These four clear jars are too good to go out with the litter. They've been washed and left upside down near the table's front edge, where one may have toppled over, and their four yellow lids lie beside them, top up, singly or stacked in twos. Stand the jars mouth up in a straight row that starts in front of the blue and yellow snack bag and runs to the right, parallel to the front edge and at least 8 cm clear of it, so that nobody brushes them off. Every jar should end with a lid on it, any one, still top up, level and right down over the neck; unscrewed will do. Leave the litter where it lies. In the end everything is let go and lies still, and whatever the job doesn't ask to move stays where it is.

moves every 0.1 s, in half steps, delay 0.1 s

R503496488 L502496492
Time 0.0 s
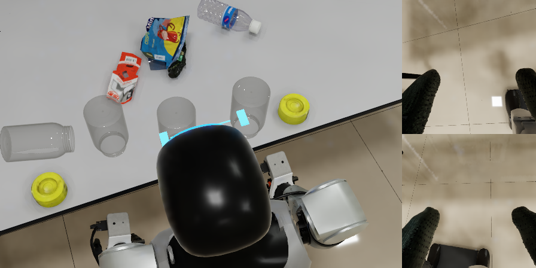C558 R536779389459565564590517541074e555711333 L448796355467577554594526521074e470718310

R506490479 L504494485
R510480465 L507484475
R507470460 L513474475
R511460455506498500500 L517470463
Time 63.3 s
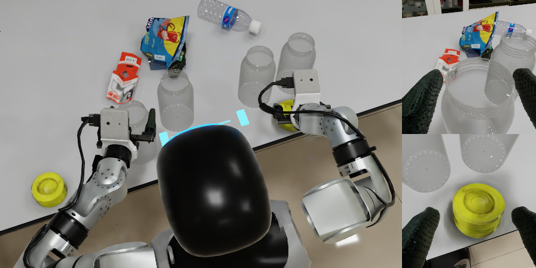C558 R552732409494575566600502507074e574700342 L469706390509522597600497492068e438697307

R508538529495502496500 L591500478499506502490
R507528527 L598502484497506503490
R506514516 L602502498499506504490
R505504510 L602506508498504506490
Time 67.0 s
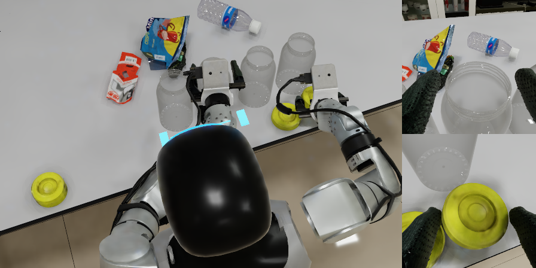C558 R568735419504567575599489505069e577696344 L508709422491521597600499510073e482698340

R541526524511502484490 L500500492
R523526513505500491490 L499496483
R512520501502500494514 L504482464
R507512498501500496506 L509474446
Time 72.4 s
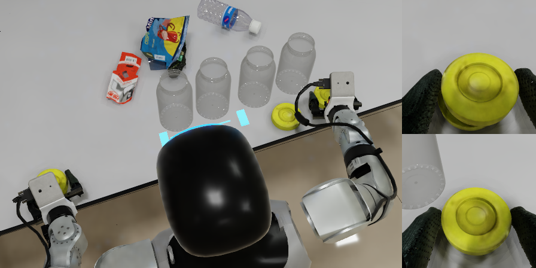C558 R575738425498551586600499503068e576698342 L423735367457540581588501547069e444702285

R524432459499502504504 L594446564501532498504
R511416462 L610450565497538497500
R471398479 L622446560496540499500
R438388497505502505500 L626446553496542499500
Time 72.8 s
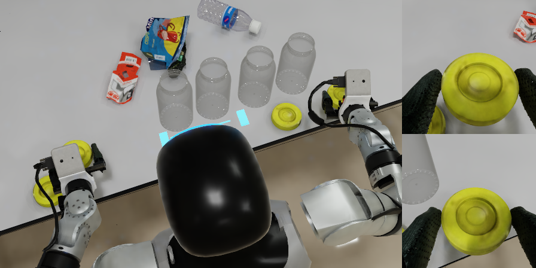C558 R579728418499552585600499502068e583694335 L439724379473538588596500530069e441701293

R411392497 L632446542494544498500
R405400490501498502500 L631446536496544499500
R416416486 L630444525496544499500
R425436487 L626444517496542499500
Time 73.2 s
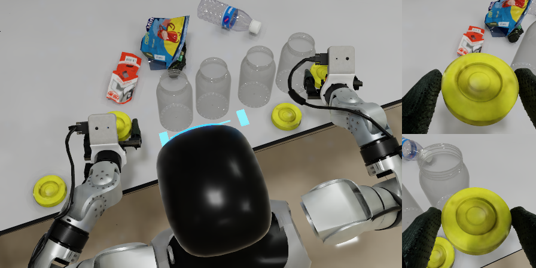C558 R564709418498549587600500502068e583692339 L461712388496537593600500504069e440701305

R453466505 L609450512494538498500
R469488522 L595460509494532500500
R490504520 L563480518494520500500
R502508509 L541498531496512499500
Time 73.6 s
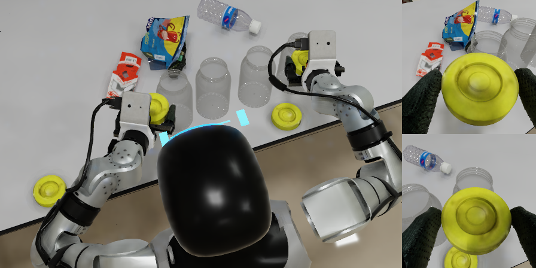C558 R554702420496549587600501504068e579692346 L479703391516537591598500482069e442699318

R506504502 L518508526496504499500
R506500502 L506502514
R506500502 L500494506
R504498501 L501492504
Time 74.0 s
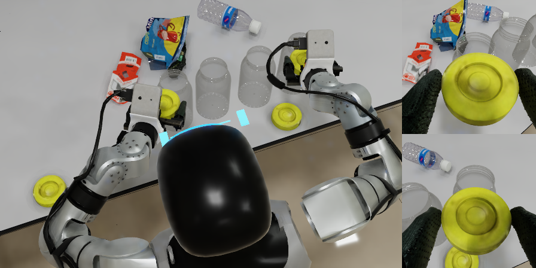C558 R555703420497551586600501503068e578691347 L483704394520540589598499479069e445698322

L501492504
L501492504
L501494502
L501496502
